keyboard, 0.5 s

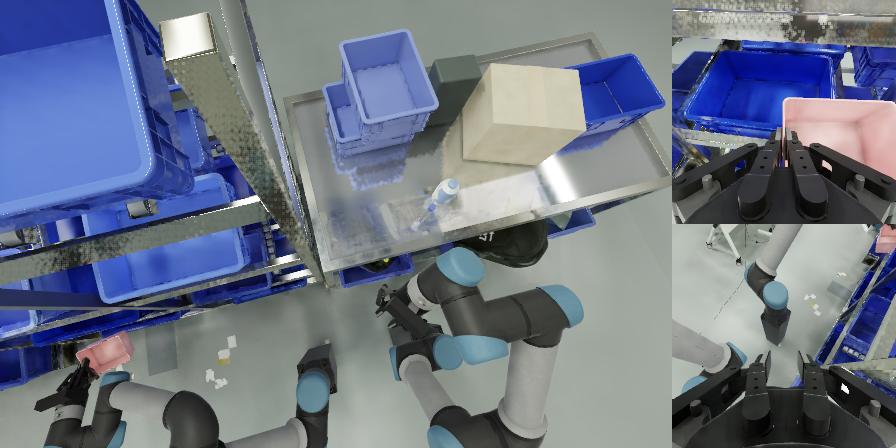R 128 809 -15, -36 88 -33, -75 -6 66, 32. L -881 1164 -178, -32 53 78, 92 0 38, 3. Camera 1106, 0 96 27, 100 0 0

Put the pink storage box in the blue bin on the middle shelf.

L> a19 f5 w24 i1 l1 x3
